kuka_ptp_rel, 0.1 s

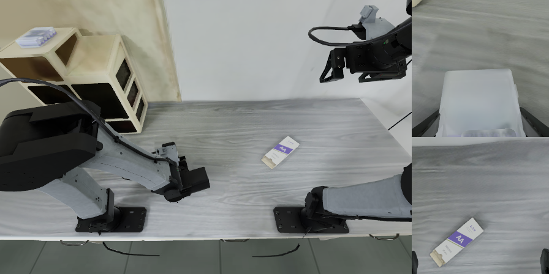R joints -14 76 98 -83 -7 -11, 275 -346 304, 49 1 -87, -1 -100 -2, 98. L joints -72 99 31 -22 -60 -89, 202 142 13, 82 26 -51, 29 -96 0, 57. Camera -100 -4 553, 60 2 -80, 1 -100 -3

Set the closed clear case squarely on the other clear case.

L: PTP_REL {A1 0.05, A2 -2.08, A3 0.78, A4 -2.88, A5 0.05, A6 0.09}
L: GRIP(45.5)
